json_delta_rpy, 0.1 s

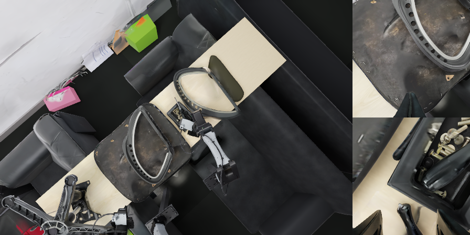R 358 -259 85, 22 24 -95, 63 -77 -5, 49. L 228 271 286, 56 -41 -72, -58 -82 1, 0. Camera 373 -160 1466, 6 -5 -100, -60 -80 0

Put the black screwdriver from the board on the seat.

{"right": {"position": {"x": -4.5, "y": -5.1, "z": -3.4}, "rotation": {"roll": -1.0, "pitch": 0.2, "yaw": 1.2}, "grip": 0.51}, "left": {"position": {"x": 0.4, "y": 0.1, "z": 1.9}, "rotation": {"roll": 0.3, "pitch": -0.4, "yaw": -0.3}}}
